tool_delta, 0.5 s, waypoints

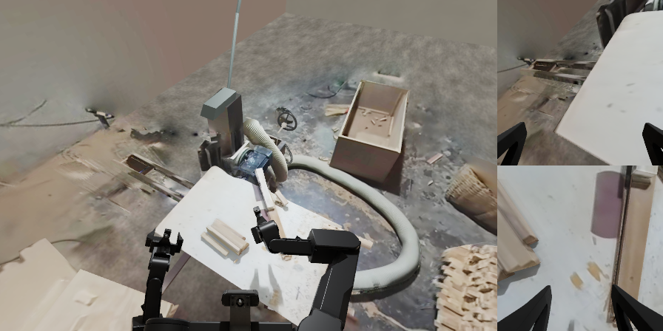R 43 988 483, -8 91 40, 93 -8 36, 53. L -382 985 484, -13 31 94, 92 38 0, 99. Camera 1117, -1 75 66, 100 2 0

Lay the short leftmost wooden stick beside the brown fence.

R553310553509482448494 L500499497500500501499
